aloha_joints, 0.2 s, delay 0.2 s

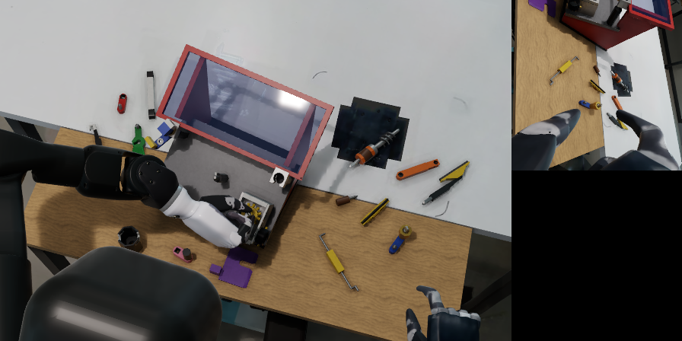R joints 19 -62 -5 -48 -11 23 -8, 321 -296 219, 63 50 -60, 71 -5 70, 36, tips 2 87 169, 1 142 182, -12 97 120, -32 101 120, -51 103 119. L joints -81 42 -100 -6 109 1 31, 418 3 115, 75 -55 -37, -66 -64 -38, 5, tips -13 114 154, -13 149 159, 5 116 106, 20 117 104, 41 119 105. Camera -16 -147 1315, 39 13 -91, 31 -95 0
[-1.415, 0.737, -1.752, -0.097, 1.909, 0.024, 0.534, 0.06, -0.013, 0.114, 0.154, -0.013, 0.149, 0.159, 0.005, 0.116, 0.106, 0.020, 0.117, 0.104, 0.041, 0.119, 0.105, 0.330, -1.089, -0.084, -0.830, -0.188, 0.406, -0.139, 0.40, 0.002, 0.087, 0.169, 0.001, 0.142, 0.182, -0.012, 0.097, 0.120, -0.032, 0.101, 0.120, -0.051, 0.103, 0.119]

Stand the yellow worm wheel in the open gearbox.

[-1.399, 0.722, -1.756, -0.065, 1.919, 0.036, 0.543, 0.00, -0.013, 0.114, 0.154, -0.013, 0.150, 0.159, 0.005, 0.116, 0.106, 0.020, 0.117, 0.104, 0.041, 0.119, 0.105, 0.330, -1.089, -0.084, -0.829, -0.188, 0.406, -0.139, 0.45, 0.002, 0.087, 0.169, 0.001, 0.142, 0.182, -0.012, 0.097, 0.120, -0.032, 0.101, 0.120, -0.051, 0.103, 0.119]
